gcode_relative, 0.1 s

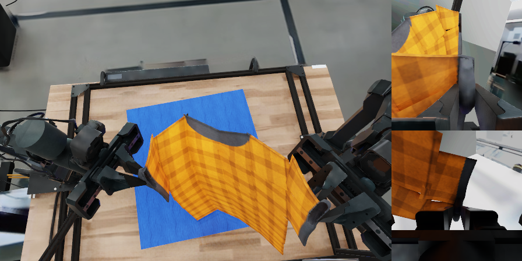R -238 -144 611, -33 82 46, -88 -45 16, 11. L -149 104 509, -41 -88 22, -84 46 29, 12. Camera -256 12 966, 38 -2 -92, -9 -100 -2

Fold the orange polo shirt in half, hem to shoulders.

T1 G91 G1 X-1.2 Y-2.0 Z-1.4 A0.3 B-0.7 C0.1 S0.0
T2 G91 G1 X-3.2 Y5.0 Z1.5 A-0.1 B-0.8 C-0.5 S0.0
